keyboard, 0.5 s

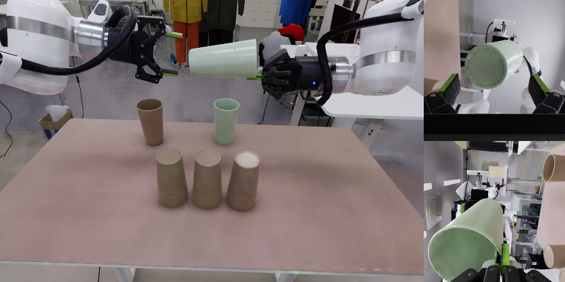R 108 228 578, -99 6 10, 7 100 6, 4. L -72 188 586, 98 17 7, 16 -98 6, 83. Camera 555, 2 61 79, 100 -3 0

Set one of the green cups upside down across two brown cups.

R> a4 r6 j7 x4 L> r7 w2 l7
